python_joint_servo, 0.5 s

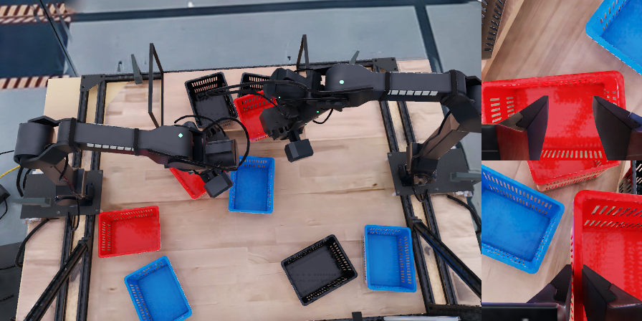R joints -12 93 83 -51 -2 -30, 82 -64 189, 5 47 -88, 95 26 19, 5. L joints -1 102 78 -56 -17 -28, 45 95 116, 32 -18 -93, -85 -50 -19, 31. Camera -281 26 966, 35 -1 -94, -6 -100 -1
right.servo_j([-0.213, 1.619, 1.446, -0.890, -0.042, -0.523])
right.gripper.move(0.005)
left.servo_j([-0.017, 1.773, 1.364, -0.984, -0.304, -0.488])
left.gripper.move(0.031)

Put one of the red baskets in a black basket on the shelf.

right.servo_j([-0.355, 1.849, 1.691, -0.903, 0.119, -0.209])
right.gripper.move(0.000)
left.servo_j([-0.164, 1.879, 1.450, -1.095, -0.304, -0.747])
